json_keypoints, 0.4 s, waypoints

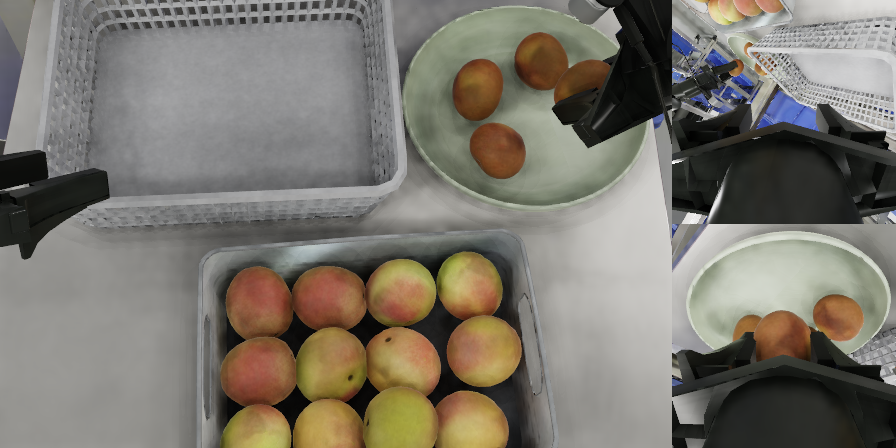R 468 -193 86, 36 41 -84, -73 68 2, 41. L 323 201 191, 54 -69 -48, 50 72 -48, 65. Camera 3 1 726, 47 2 -88, 1 -100 -2
{"right": {"points": [424.7, -242.5, 187.1, 489.8, -214.1, 85.7, 445.2, -172.8, 86.9]}, "left": {"points": [258.4, 283.8, 248.8, 343.8, 231.5, 170.2, 301.6, 170.1, 211.3]}}

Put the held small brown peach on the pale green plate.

{"right": {"points": [424.0, -243.8, 192.9, 489.2, -214.8, 92.3, 447.7, -176.4, 92.4]}, "left": {"points": [260.9, 284.9, 246.1, 345.7, 233.5, 166.1, 304.3, 171.2, 208.3]}}
